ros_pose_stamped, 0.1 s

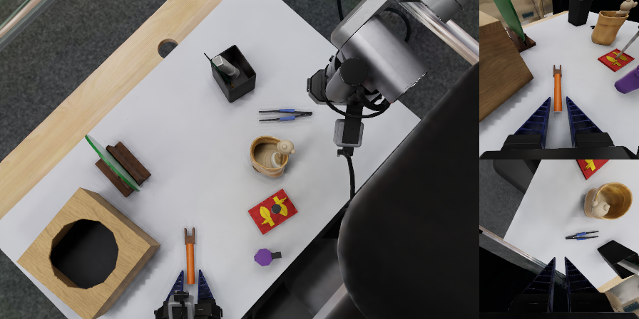R 222 -246 128, 0 0 -100, 76 65 0, 20. L 199 179 10, 59 -59 -54, -71 -71 0, 34. Camera 176 60 995, 11 -12 -99, -74 -68 0
right_pose: {position: {x: 0.2219, y: -0.2463, z: 0.1276}, orientation: {x: 0.421, y: 0.907, z: 0.000, w: 0.001}}
right_gripper: {position: 0.0201}
left_pose: {position: {x: 0.1990, y: 0.1787, z: 0.0099}, orientation: {x: 0.812, y: -0.337, z: 0.441, w: 0.183}}
left_gripper: {position: 0.0336}

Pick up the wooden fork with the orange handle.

right_pose: {position: {x: 0.2221, y: -0.2463, z: 0.1276}, orientation: {x: 0.421, y: 0.907, z: 0.001, w: 0.001}}
right_gripper: {position: 0.0202}
left_pose: {position: {x: 0.1992, y: 0.1785, z: 0.0101}, orientation: {x: 0.811, y: -0.336, z: 0.441, w: 0.184}}
left_gripper: {position: 0.0000}
